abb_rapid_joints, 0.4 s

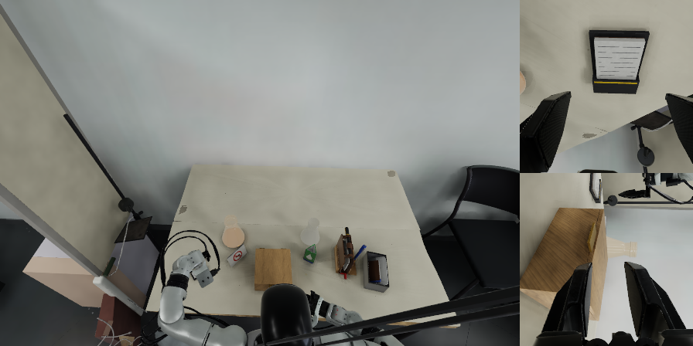R joints 5 -72 28 -33 -50 -16 -15, 190 -55 103, 47 87 -15, 7 13 99, 25. L joints -79 89 -74 13 25 -45 -53, 304 306 98, 29 21 -93, -57 82 1, 76. Camera -116 59 1077, 68 0 -73, -1 -100 -1
T_ROB_R: MoveAbsJ [4.9,-71.9,28.0,-33.2,-49.7,-15.6,-15.1], vmax, fine, tool0;
T_ROB_R: g_MoveTo 25.2;
T_ROB_L: MoveAbsJ [-79.4,88.8,-73.8,13.2,25.1,-44.6,-52.5], vmax, fine, tool0;
T_ROB_L: g_MoveTo 75.9;

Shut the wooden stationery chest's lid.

Stop;
